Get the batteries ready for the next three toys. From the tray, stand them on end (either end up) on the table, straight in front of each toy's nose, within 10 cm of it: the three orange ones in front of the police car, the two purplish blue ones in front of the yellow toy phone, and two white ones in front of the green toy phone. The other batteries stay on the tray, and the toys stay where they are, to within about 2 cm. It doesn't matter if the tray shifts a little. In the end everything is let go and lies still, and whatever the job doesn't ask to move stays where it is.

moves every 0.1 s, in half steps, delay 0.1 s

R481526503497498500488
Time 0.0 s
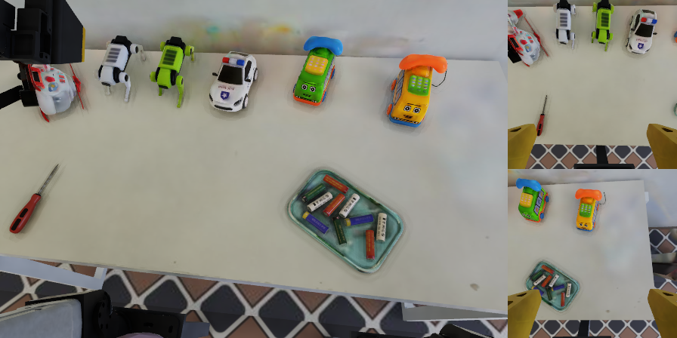C564 R573558305505587549599500490094 L437563316504589545600499493094

R461554504497496500488
R434588503483480500482
R420602500471468499488
R417606503461456497483
R419610507456448494488
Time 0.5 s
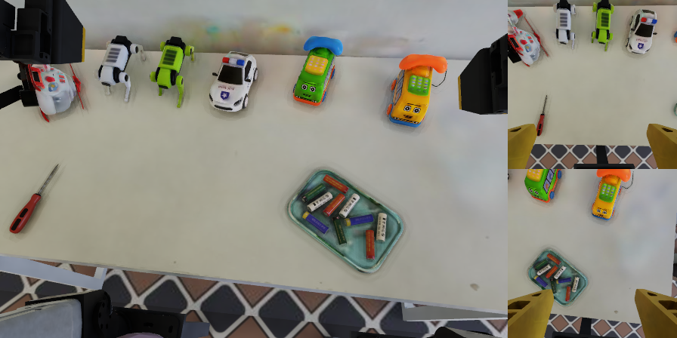C564 R560575306497593536600501507065 L437563316504589545600499493094

R423612505453442487482
R424610501451436483487
R431604498453434477482
R438602498453432472487
R447590499459430469482
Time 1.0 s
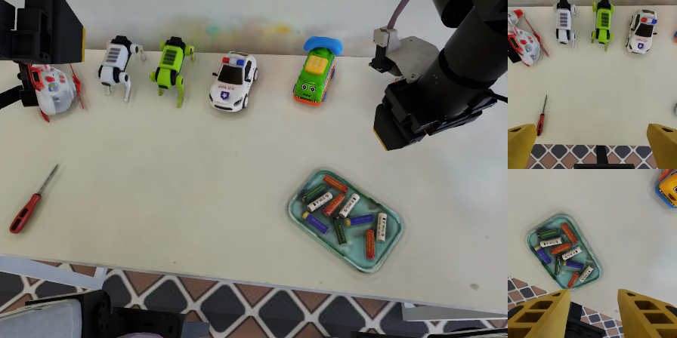C564 R544596307497600504591501542038 L437563316504589545600499493094

R453580504461430465488
R459576513470434467494
R461582517477438467500
R475576514487458476500
R486568517496476488500
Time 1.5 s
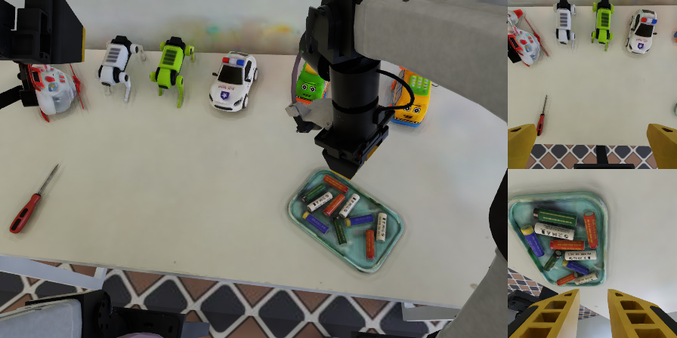C564 R534617306522595478565502576023 L437563316504589545600499493094

R499538512502488494500
R506520499499492494500
R503510495498494496500
R502508497497494498500
R501508496497494498500
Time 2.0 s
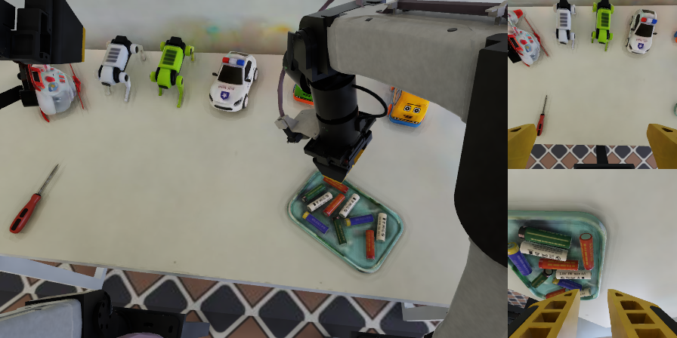C564 R533622308526595481561499579023 L437563316504589545600499493094

R501508496497494498500
R501508496
R500506497
hold
hold
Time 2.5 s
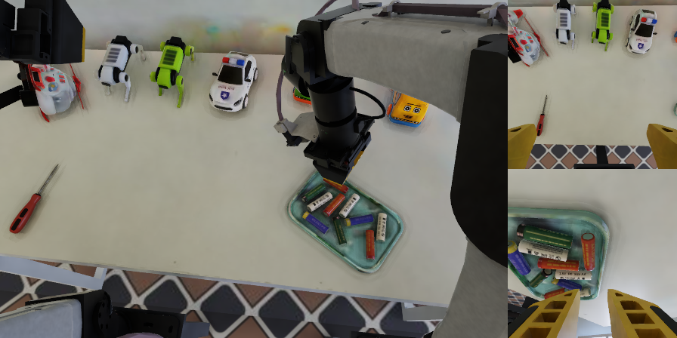C564 R533623307528594480559500581023 L437563316504589545600499493094

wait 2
R493516495
R486534492499502502500
R488540489
R492536490
R495526494
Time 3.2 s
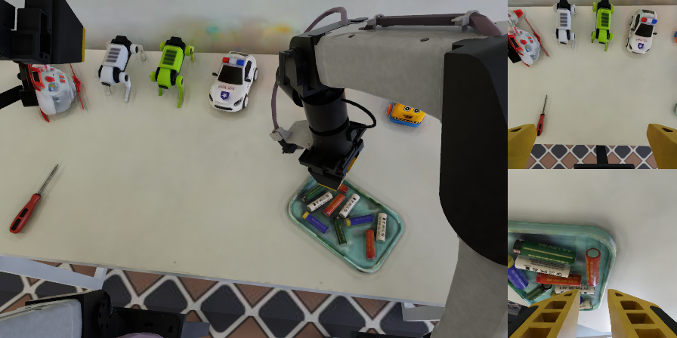C564 R532629307528594480557500582023 L437563316504589545600499493094

R495522494
R498516496
R500512497500504500500
R498506499
hold
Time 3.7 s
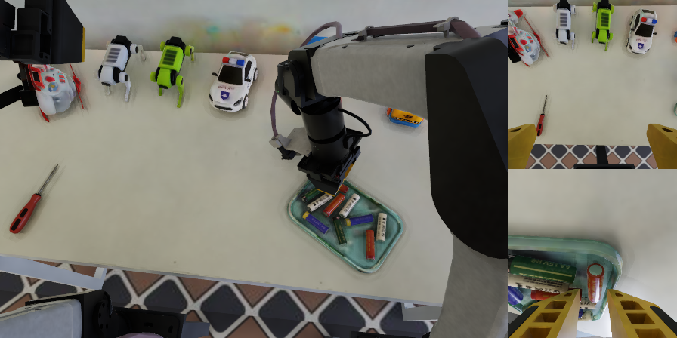C564 R531633307528594481557500582023 L437563316504589545600499493094

hold
hold
R500504497500504500490
R500506497500504500490
R498510499500504500495
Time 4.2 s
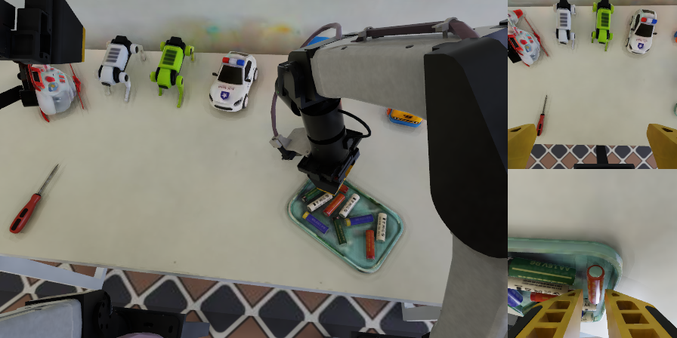C564 R531633306528594481558499581016 L437563316504589545600499493094

R498514499
R498510499
R500504497
R498500499500500503487
R498500499500500503487
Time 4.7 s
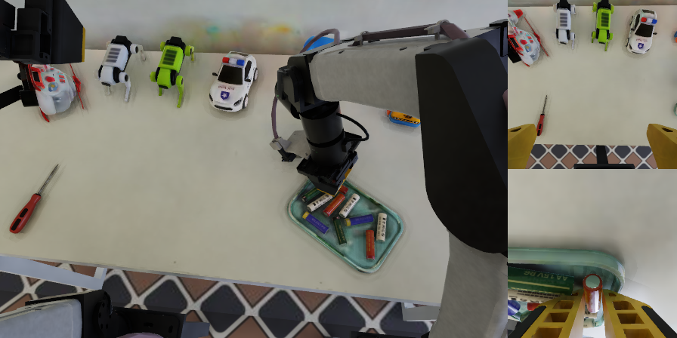C564 R531635306528594480559499581013 L437563316504589545600499493094

R497494500500500503489
R496486502502500501489
R493472510505500503489
R489458519510500507490
R481434523510500507490
R473410528511500508490
R441402549529510528490
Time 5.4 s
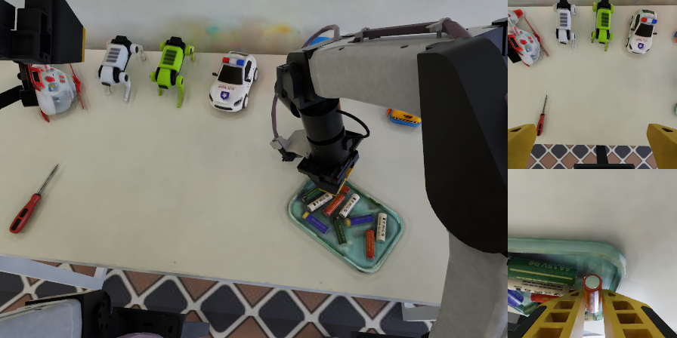C564 R531632306529593478559500581013 L437563316504589545600499493094

R418406565546520546490
R407426560552530558490
R406442547550534564490
R407458532547534565490
R405466528544534563490
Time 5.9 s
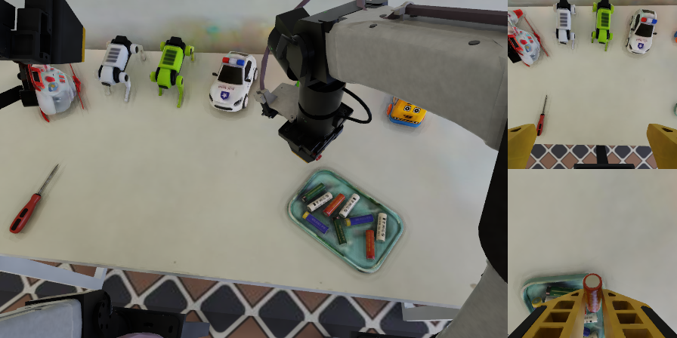C564 R515621320497599513571493570013 L437563316504589545600499493094

R399468532548534560490
R400468535550536557490
R408486534549536552490
R419502536547538545490
R435510537550542540490
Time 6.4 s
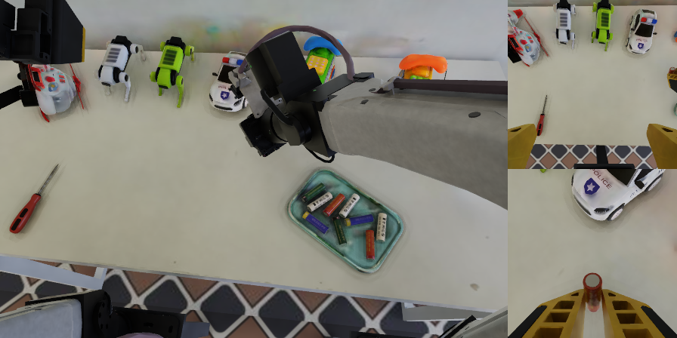C564 R494620329467579552583498556013 L437563316504589545600499493094

R443518543554544535490
R441506556558546533490
R433482575565546536490
R462506559542536520490
R491538538518528503490
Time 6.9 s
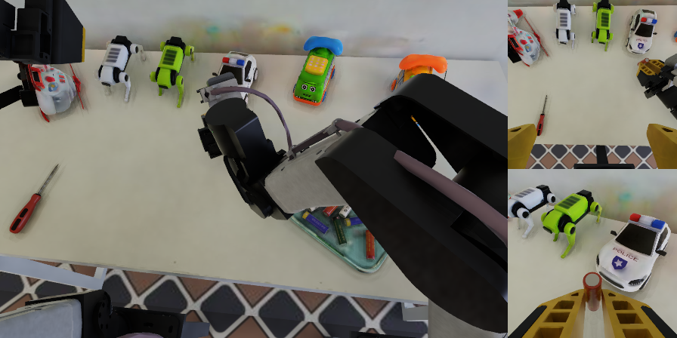C564 R474621340463536586592504539013 L437563316504589545600499493094

R517544517503520495490
R517532507501514498490
R510508507503508502490
R505496506503506502490
R504494505
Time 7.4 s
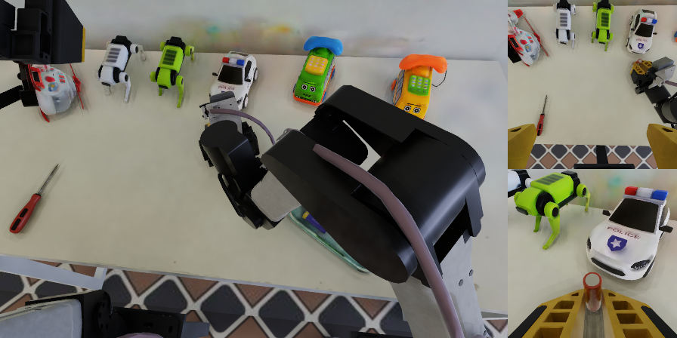C564 R476631341471535589595500531013 L437563316504589545600499493094

R502494504
R502494504
R501494506
R501494506
R499494504
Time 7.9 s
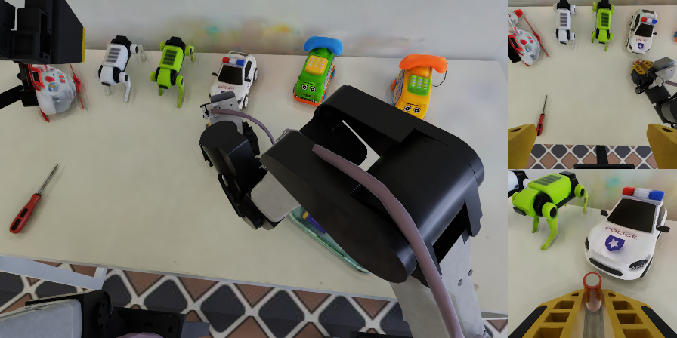C564 R476631341472534590596500530013 L437563316504589545600499493094

R499494504
R498496503
R498496503
R498496503
R498496503
R496500502
R495502504
R495502504500500503517
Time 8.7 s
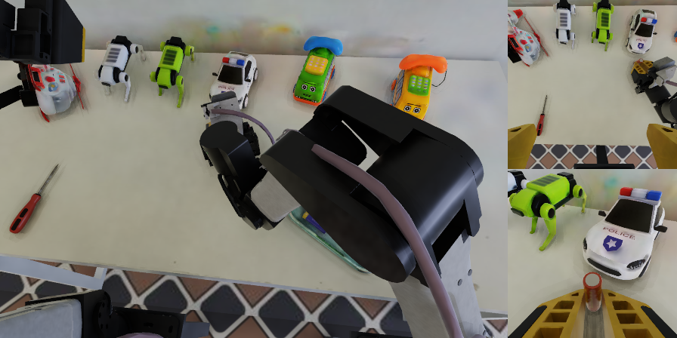C564 R476631341473534590596500529013 L437563316504589545600499493094

R495498504500500503517
R495496504500500503513
R496496502
R502476487
R507456473503500502500
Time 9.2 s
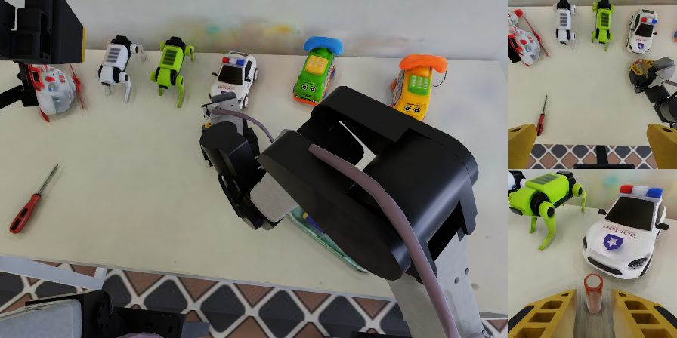C564 R476631342473534590596501529028 L437563316504589545600499493094

R537442448487508498500
R567432432472520495500
R589416450461536500500
R595412472455548508500
R597426473451552514500
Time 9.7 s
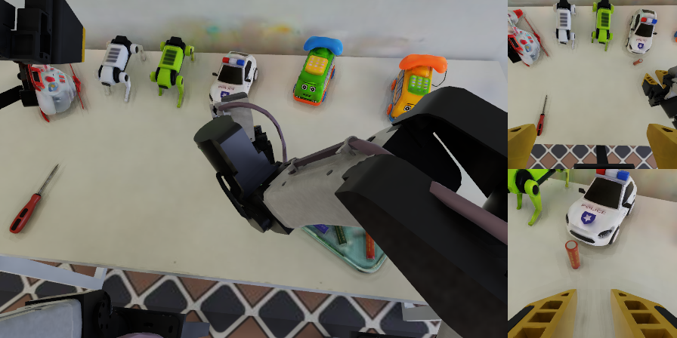C564 R487626329487557581598494520028 L437563316504589545600499493094

R589428474451554522500
R588440464450554526500
R582452460447552531500
R580462456444552534500
R575466455443550536500
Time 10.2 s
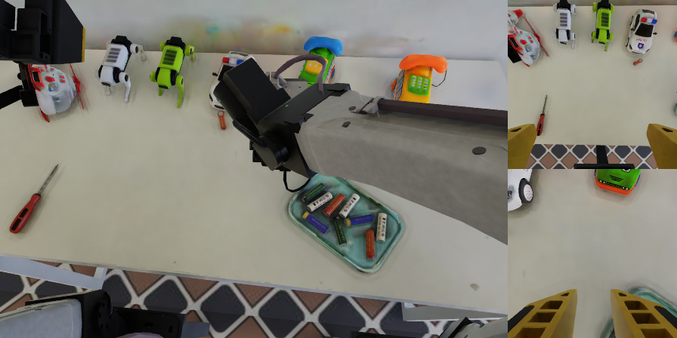C564 R510619320512587548599493487028 L437563316504589545600499493094

R569478453441550539500
R565490453437548541500
R563494456437546551500
R561498462436542560500
R559506458440540558500
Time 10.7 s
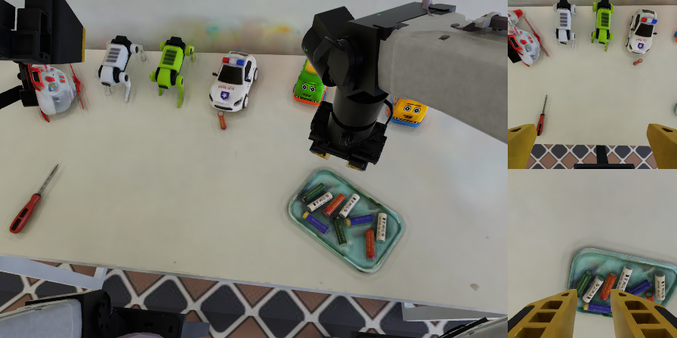C564 R533617310501600497586498448028 L437563316504589545600499493094

R550510459447536551500
R515530457465518536500
R487550459481502523500
R476538464490494515500
R481522465489494509500
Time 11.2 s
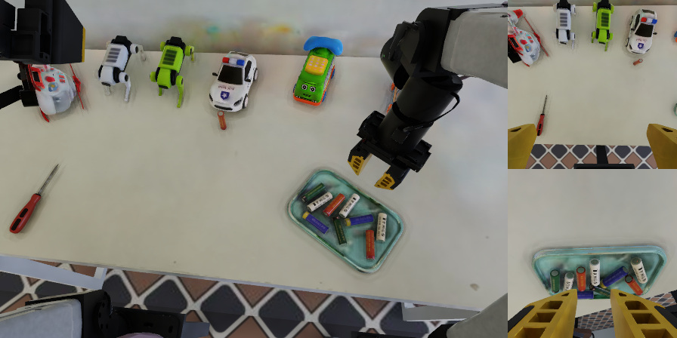C564 R541622305483596477576498435028 L437563316504589545600499493094

R487508476494494508500
R489504480494496508500
R491504481494496508500
R491502481494496508500
R493502485495498507500
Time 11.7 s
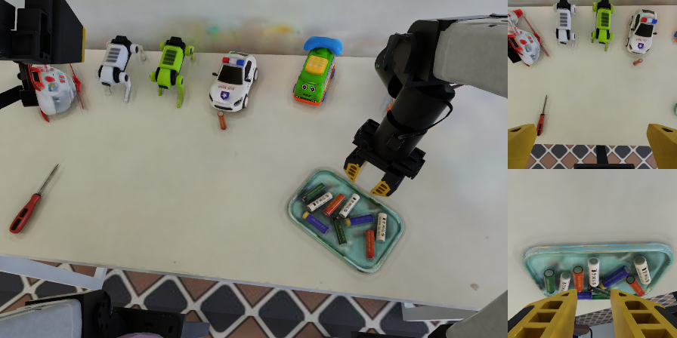C564 R539624303481595475577498436028 L437563316504589545600499493094

R497502491
R499500494
hold
hold
hold
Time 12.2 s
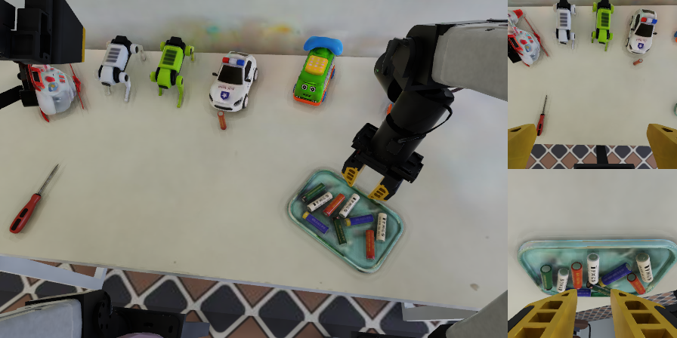C564 R539624302479594473577499437028 L437563316504589545600499493094

R500518497
R497536493
R497544493
R497542493
R498536496
R498532499
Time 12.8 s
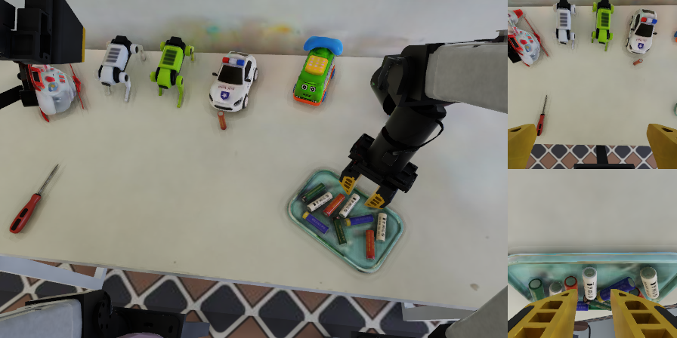C564 R539631301479594473577500437028 L437563316504589545600499493094

R498524499
R498518499
R499512502
R499508502
R499506502
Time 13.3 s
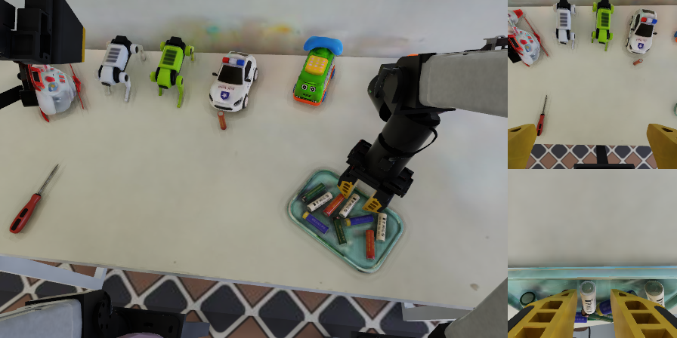C564 R539634300479594473577499437028 L437563316504589545600499493094

R499506502
R499506502
R499506502
hold
hold
hold
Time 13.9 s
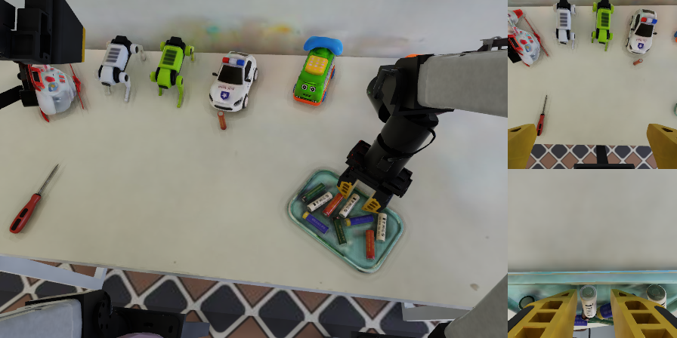C564 R539635300479594473577499437028 L437563316504589545600499493094

hold
R500500500501500498472
R500500500501500498472
R500492503501500498489
R502486504503500500489
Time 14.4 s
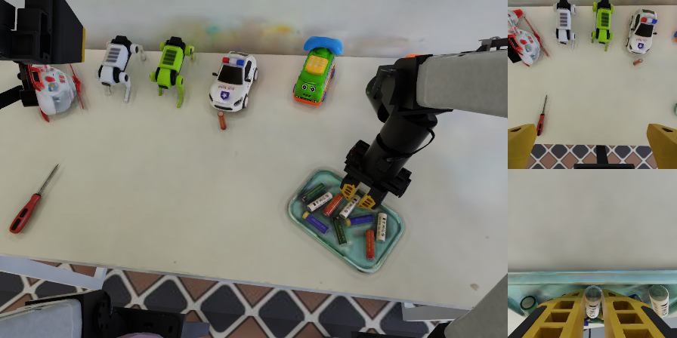C564 R538635301479594473577499437013 L437563316504589545600499493094

R500474514508500499489
R500460522512500501490
R498434528513500499490
R494408537513500499490
R483402563536488486490
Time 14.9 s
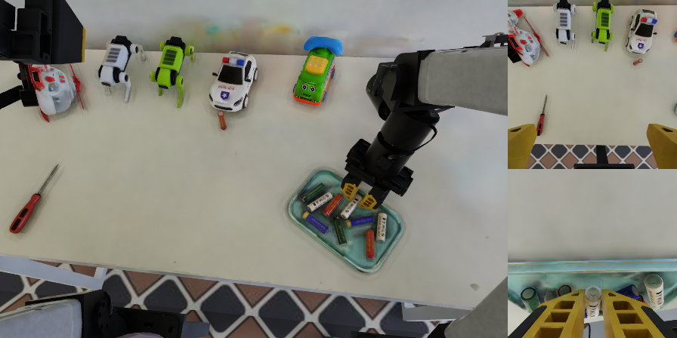C564 R538630301479594471577498437013 L437563316504589545600499493094

R472408583557476474490
R473430577567466464490
R485448570569464458490
R494458569571466457490
R497464567573466455490
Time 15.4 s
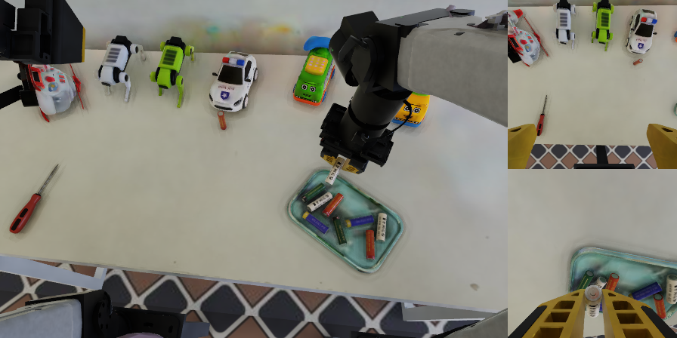C564 R528620314497600509590507457013 L437563316504589545600499493094

R497466571575466459490
R496464575576464461490
R498468572577464463490
R498470569577464466490
R506488561573466468490
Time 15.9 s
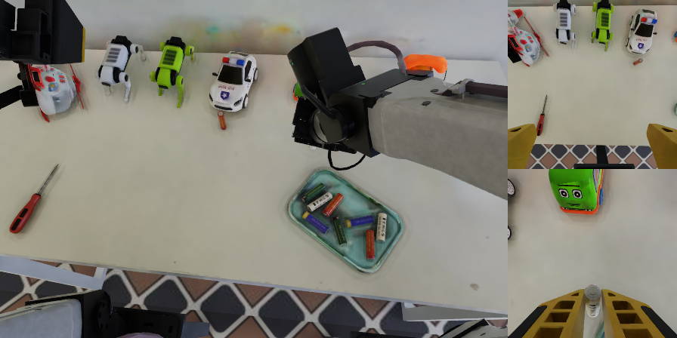C564 R521618330502582557598511481013 L437563316504589545600499493094

R510504556569466468490
R512506560568470472490
R512512567566472475490
R512542545539478476490
R505572521512482476490
